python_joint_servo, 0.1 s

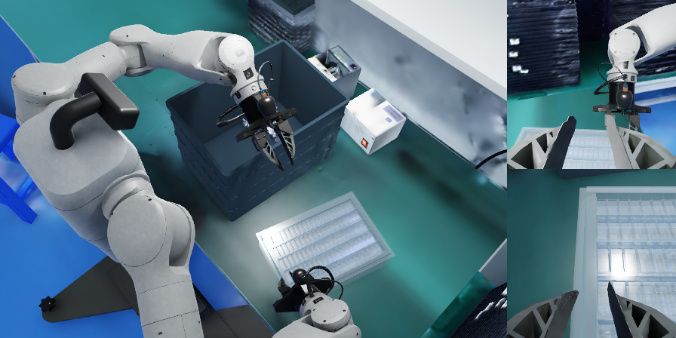R joints -155 -28 130 -100 25 -13 67, 219 -346 69, 19 67 -72, 96 -28 0, 29. L joints 21 -68 -26 -102 -55 41 -38, 320 -212 359, -16 -88 -44, -98 20 -3, 30. Camera -59 -522 1135, 35 38 -86, 75 -67 0
right.servo_j([-2.699, -0.481, 2.265, -1.741, 0.430, -0.222, 1.173])
right.gripper.move(0.029)
left.servo_j([0.373, -1.183, -0.452, -1.784, -0.960, 0.717, -0.664])
left.gripper.move(0.030)

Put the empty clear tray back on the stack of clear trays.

right.servo_j([-2.730, -0.520, 2.379, -1.779, 0.446, -0.187, 1.256])
right.gripper.move(0.030)
left.gripper.move(0.031)
